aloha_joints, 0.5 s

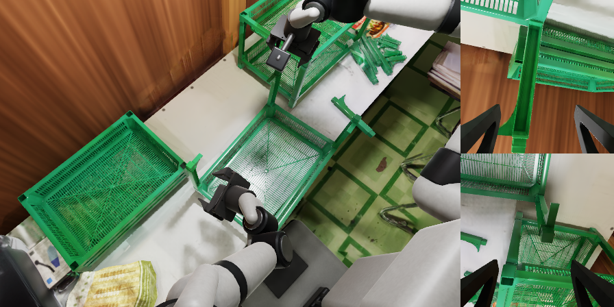R joints 41 136 72 -105 32 10 -81, 496 -272 289, 7 -6 -100, 96 28 5, 67. L joints -89 29 -125 -119 -62 58 -61, 402 93 178, 78 20 -60, -33 94 -12, 68. Camera 216 195 861, 29 -27 -92, -68 -73 0
[-1.550, 0.506, -2.185, -2.079, -1.088, 1.014, -1.061, 0.75, 0.707, 2.374, 1.260, -1.837, 0.550, 0.178, -1.422, 0.74]

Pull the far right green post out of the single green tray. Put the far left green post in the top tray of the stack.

[-1.491, 0.462, -2.202, -1.915, -1.284, 0.900, -1.051, 0.76, 0.794, 2.596, 1.153, -1.624, 0.724, 0.188, -1.322, 0.77]
